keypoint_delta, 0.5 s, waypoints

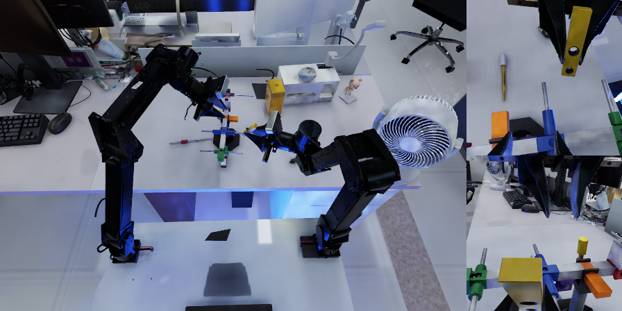R 42 652 511, -95 0 32, 32 -8 95, 16. L -42 614 564, 72 68 -12, -21 4 -98, 29. Camera 835, -1 84 54, 100 1 0

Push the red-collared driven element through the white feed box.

R500500500505499515495501485 L435548526514490510505491520
